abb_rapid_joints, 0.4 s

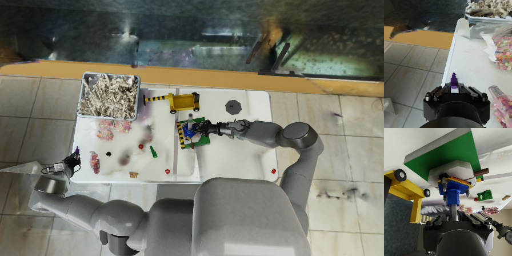R joints 13 64 -108 69 -101 -27 17, 489 57 138, 18 85 -50, -98 21 0, 22. L joints 27 -24 88 -42 -124 -26 21, 337 716 15, 69 17 -71, 22 -97 -1, 18. Camera 70 47 1388, 32 0 -95, 5 -100 1
T_ROB_R: MoveAbsJ [12.7,63.7,-107.6,69.3,-101.2,-27.0,17.2], vmax, fine, tool0;
T_ROB_R: g_MoveTo 21.8;
T_ROB_L: MoveAbsJ [27.1,-24.5,88.5,-41.9,-124.2,-25.6,21.0], vmax, fine, tool0;
T_ROB_L: g_MoveTo 18.0;

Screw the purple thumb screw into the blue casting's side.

T_ROB_R: g_MoveTo 0.0;
T_ROB_L: MoveAbsJ [21.3,-18.1,89.6,-50.4,-118.5,-24.7,18.9], vmax, fine, tool0;
T_ROB_L: g_MoveTo 0.0;
